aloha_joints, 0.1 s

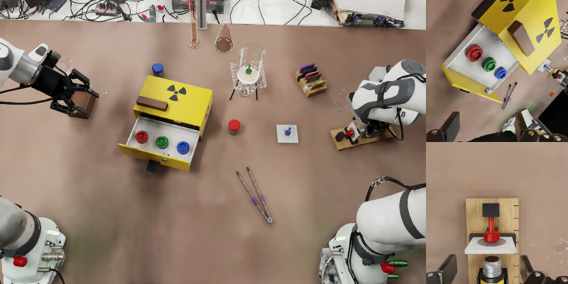R joints 1 1 -9 -153 4 155 -118, 412 -587 91, 1 0 -100, 97 26 1, 73. L joints -22 -17 19 -148 -49 114 -4, 371 341 272, -14 -75 -64, 54 -60 59, 65. Camera -198 -30 1184, 44 -1 -90, 2 -100 2
[-0.378, -0.290, 0.336, -2.586, -0.854, 1.989, -0.070, 0.73, 0.013, 0.025, -0.156, -2.677, 0.073, 2.703, -2.060, 0.83]

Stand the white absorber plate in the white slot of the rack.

[-0.378, -0.290, 0.336, -2.586, -0.854, 1.989, -0.070, 0.73, 0.018, 0.065, -0.147, -2.670, 0.088, 2.731, -2.066, 0.83]
